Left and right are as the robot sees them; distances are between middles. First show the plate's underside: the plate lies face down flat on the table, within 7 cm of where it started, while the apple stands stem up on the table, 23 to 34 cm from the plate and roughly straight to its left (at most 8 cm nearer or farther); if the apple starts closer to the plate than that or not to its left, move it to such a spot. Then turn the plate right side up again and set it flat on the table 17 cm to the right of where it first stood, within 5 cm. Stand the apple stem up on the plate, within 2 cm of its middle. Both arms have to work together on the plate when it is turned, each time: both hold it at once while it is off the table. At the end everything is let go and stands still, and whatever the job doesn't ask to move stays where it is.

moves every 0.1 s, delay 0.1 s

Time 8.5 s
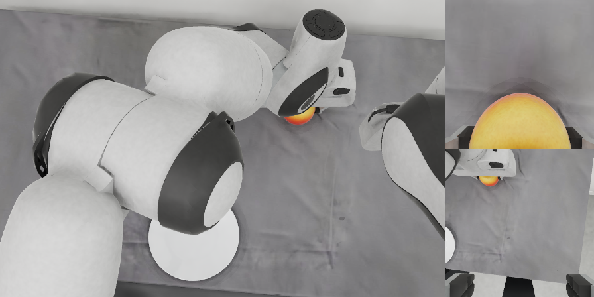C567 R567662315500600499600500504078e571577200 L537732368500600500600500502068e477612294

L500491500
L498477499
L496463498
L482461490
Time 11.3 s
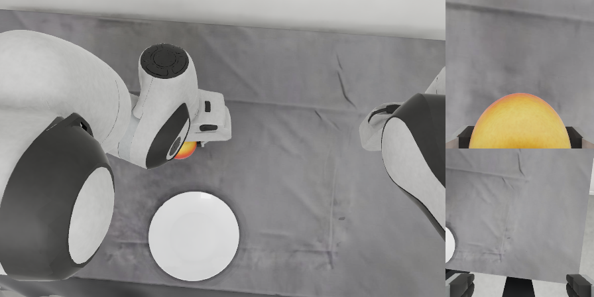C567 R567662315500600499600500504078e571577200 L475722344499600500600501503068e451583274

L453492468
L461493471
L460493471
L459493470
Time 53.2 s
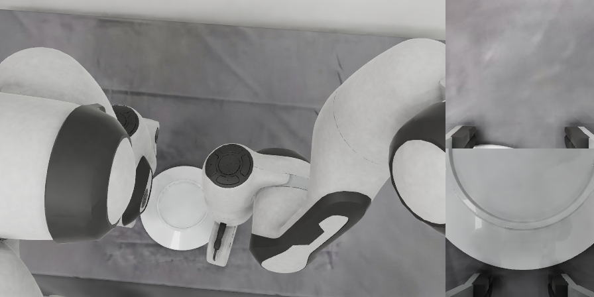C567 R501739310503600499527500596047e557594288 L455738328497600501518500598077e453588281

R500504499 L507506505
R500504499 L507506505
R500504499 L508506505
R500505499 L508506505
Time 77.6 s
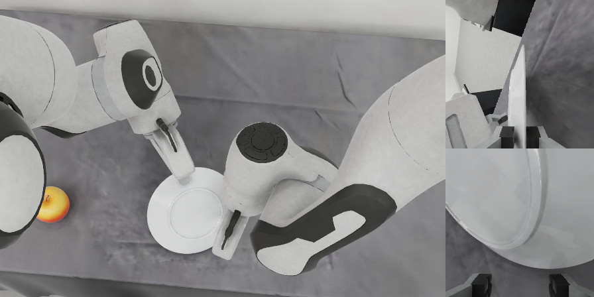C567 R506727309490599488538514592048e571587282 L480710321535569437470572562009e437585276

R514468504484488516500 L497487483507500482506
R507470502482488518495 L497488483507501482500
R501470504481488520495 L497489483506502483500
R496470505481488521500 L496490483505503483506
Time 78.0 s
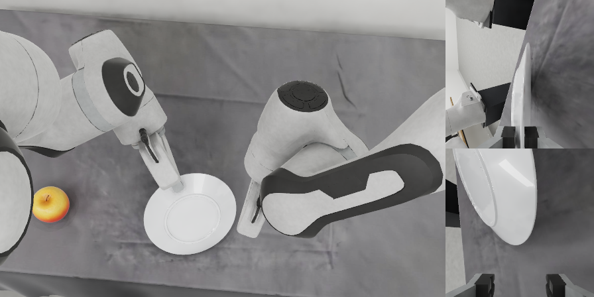C567 R511717313480595474525530592042e590588279 L478707316545566440480573565007e437582271

R492470506481488522500 L496491484504504482500
R488471505480488523500 L495493486503505481500
R485472505480488523500 L494495488502505481500
R482474504480488523500 L495497492501505483506
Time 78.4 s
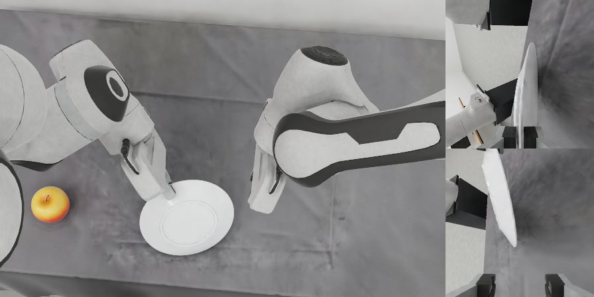C567 R510710317468585457509548587042e604598283 L475705312552562441492573568006e436580268

R479476504480489523500 L496499495501504484500
R477479503482489522496 L499500498500502487500
R477483502484490519500 L500501500500501489500
R479487501486491516500 L502501501499501490500
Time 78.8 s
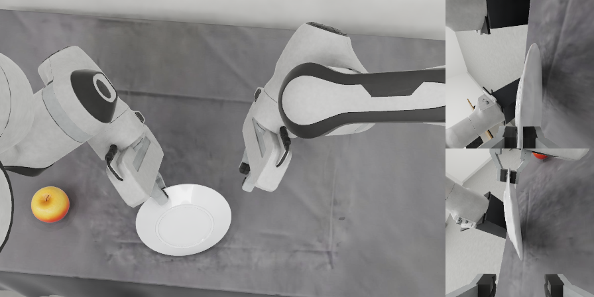C567 R506705320459570441492561578038e611610289 L472705310555558439500572569005e434580268

R485490500489493512500 L503501501499501491500
R488490499490494511500 L504500501499501492500
R490489499491494510500 L505500502499501492500
R491489500492494510500e496514510 L505500502499501492500
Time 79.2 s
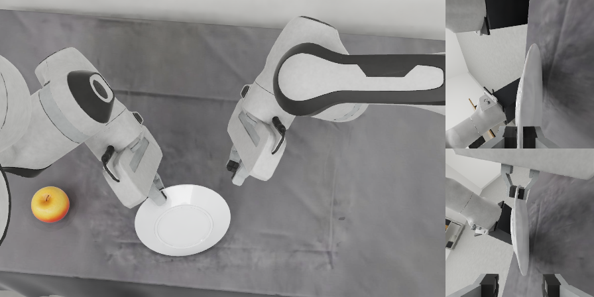C567 R501704321455559433482567572036e611618294 L472705310555557439502572569005e433581269

R491489500492494510500 L505500502499501492500
R492489500493494509500 L504501503499500493500
R493489499493494508500 L504500503499499495500
R495490498495495506500 L503500503500499496500
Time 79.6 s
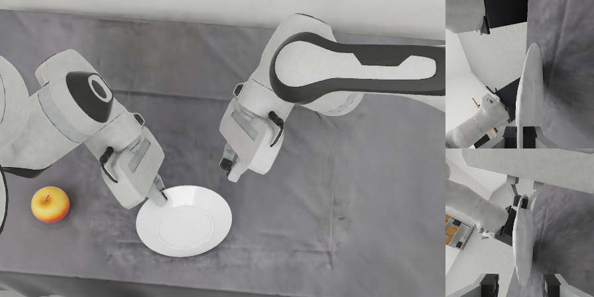C567 R498703322454553428475570567036e610622297 L472705310557554438506573569005e432581270

R498491497496497505500 L503499503
R499491497497497505500 L502499502
R501490496497497504500 L502498502
R501490496498497504500 L501498502
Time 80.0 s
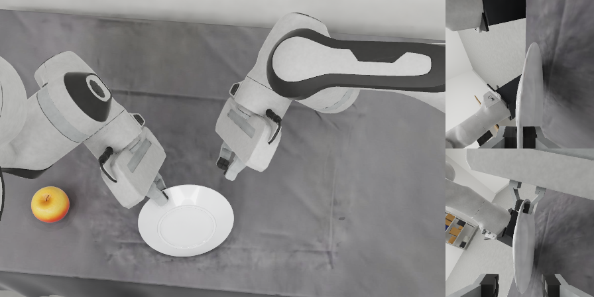C567 R497703322454550426472571565036e610624298 L473706310559552438507573568005e431582271

R501492497498498503500 L501498501
R500493498 L501498501
R500495499
R500496499
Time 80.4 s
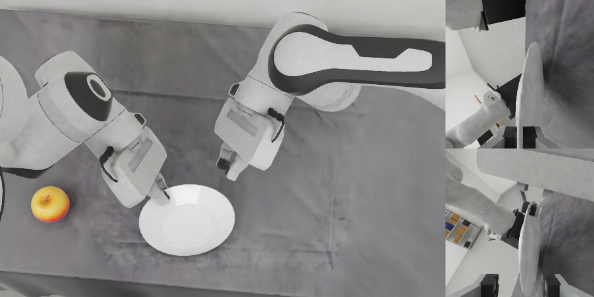C567 R498702321454547424469571563036e610625298 L473705310559552439508572569005e431582271

R500498500
hold
hold
hold
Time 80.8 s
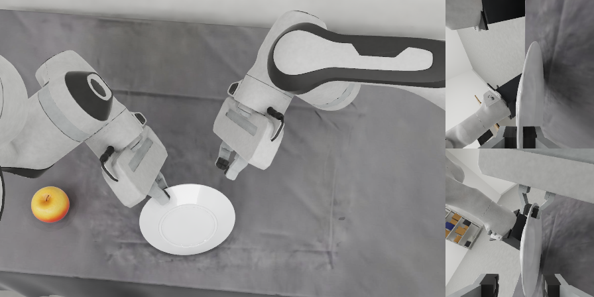C567 R497701321454547424469571563036e610625298 L473705310560552439508572569005e431582271

R500502497500501500500
R499504494500502501500
R496510488498504504495
R493515481497507506495
R490519477497507507492
R487521474498507507500
R487518476498505505500
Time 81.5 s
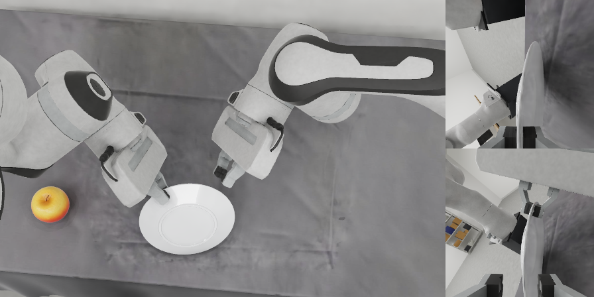C567 R496704317450544425468571563026e612627298 L473705311560552439508572569005e431582271

R487515479499504504500
R491510486500503502495
R494507492501502501495
R497506496501502501491
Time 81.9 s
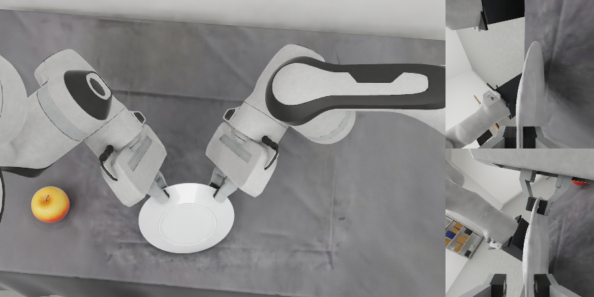C567 R493707312447540425467572562019e613630298 L473705311559553439507572569005e432582270

R498506497501502500493
R498506497501502500493
R498505496501501500496
R499499496502501500495 L500497498501500501500
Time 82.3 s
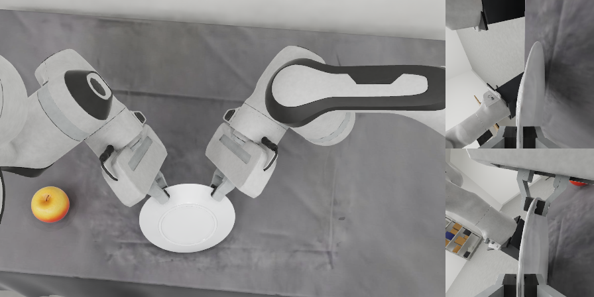C567 R492707312446540426468571562005e613630298 L473705311559552439508572569005e432582270

R501494496504500500500 L501492498502500501500
R506481496509499500500 L506480497508499501500
R512469496514498500500 L512468495514498501500
R523461495521497499506 L523460493521497500500
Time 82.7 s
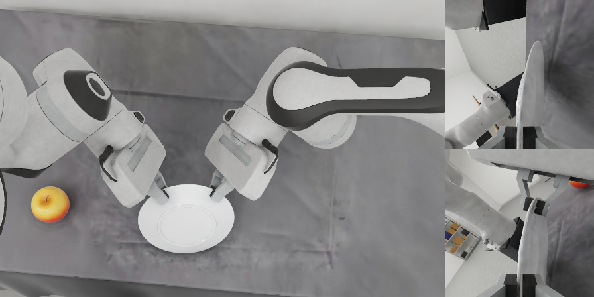C567 R493706312445542428467569565004e615629296 L474703310559554441507570571005e434580267

R531457494526496498500 L530457490526496501500
R538464492529495497500e519439445 L538465488529496502500
R542473491530495497500e517442441 L542475487531496503500
R543488491530495496500 L544490486532497504500
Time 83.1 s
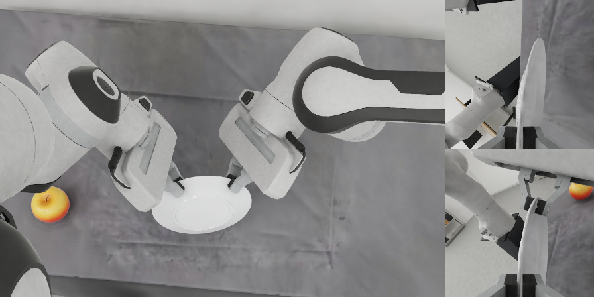C567 R501694312446556437463551578004e622619285 L483691310563564456503554584005e447573248

R543498491530495496500 L544501487532497504500
R540511491529495497500 L541514487531497503500
R537520492529495497500 L538523488530497502500
R524517493521497498500 L525519491521499502500
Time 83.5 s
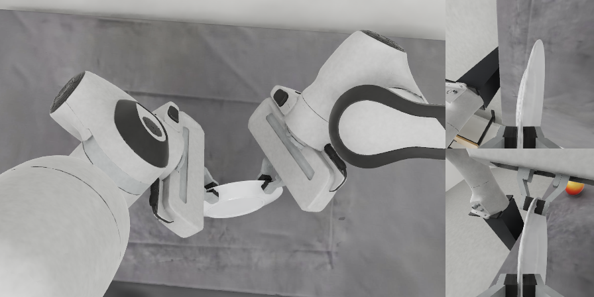C567 R515693311448572454460527588004e628609269 L496691308563575482497526597005e460572230

R518521493518497498500 L519523492518500501500
R515524496518497498500 L516526495518500501500
R512524498515497497500 L513526497515500500500
R510523497511498497500 L512524496511500500500
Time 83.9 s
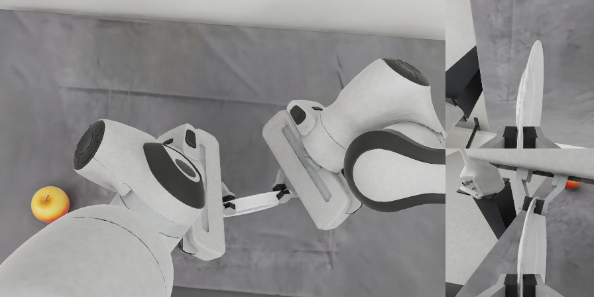C567 R520699310449579467457509590004e630606262 L502698305562579499494506600005e462572226

R508518498507499497500 L509518499506501500500
R506513500505499497500 L507514501503502499500
R505510502503500497500 L506511503
R504509503503500497500 L506509504
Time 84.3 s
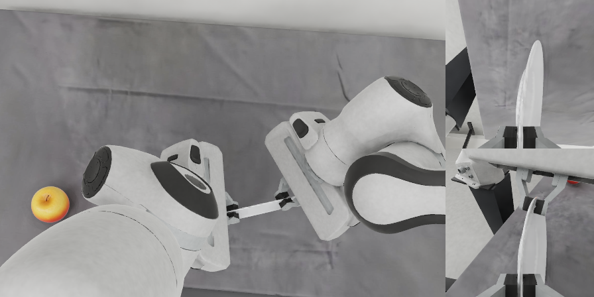C567 R522703308449581472456504590004e630604261 L503702303562579504493500600005e461572230

R504507504502500497500 L505507505501501500540
R503506504502499497500 L505506505501501500540
R503505503504499498500 L501498504501501499527
R503506501506498498500 L496491504501502499506
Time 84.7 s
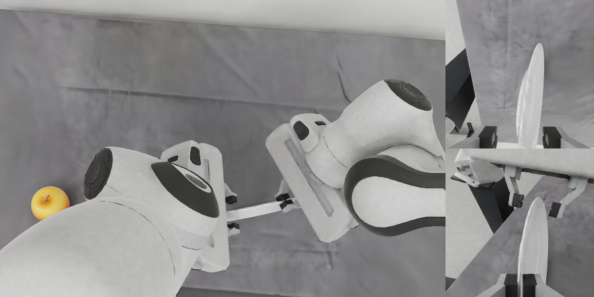C567 R522704308449581472456504590004e629604261 L503703303561579504493500600042e461572231

R504506498509494497500 L489481503
R504507496512491496500 L481472501
R505507495514486495500e492489498 L476470498501503500500
R506506495515482493500e490488498 L473470496501504502500
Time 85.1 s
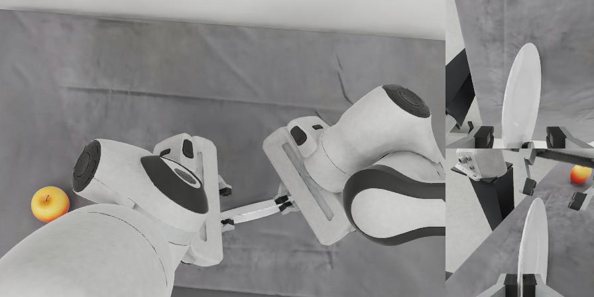C567 R522705307451583475451497587004e629603261 L500699305562578505494499600045e461572226

R507506496515479492500 L471480496503508504500
R508505498515478492500 L470489497504512505500
R509505499515477492500 L469497498504515505500
R509504500515476492500 L470502500504517505500
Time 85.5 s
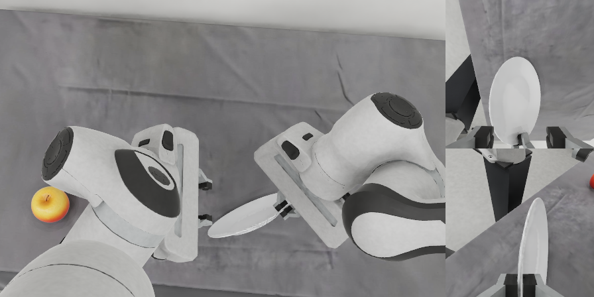C567 R522706305458588479434486574004e627602261 L491693305559581503501496600045e463574216

R510504501515476493500 L470505501505519504506
R510504502515476494500 L471506502505520504506
R511504503515476495500 L471507502505520503507
R512504504515476496500 L472508503504520503500
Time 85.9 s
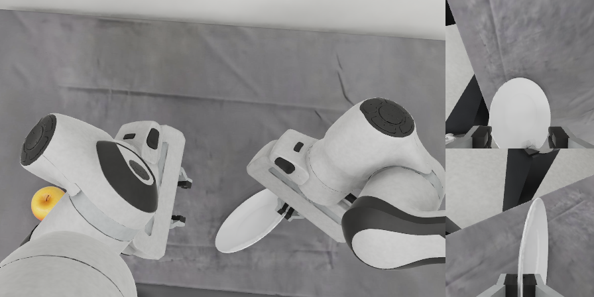C567 R523707305465592483419479554004e626600261 L481694305553585499517491598049e464574216

R513505505515476498500e504502494 L472508504504520503505
R514505506515477499500e508505493 L473508505504521503500
R514506507514477502500 L473507507504521503506
R514507508513477504500 L474507509504520503505
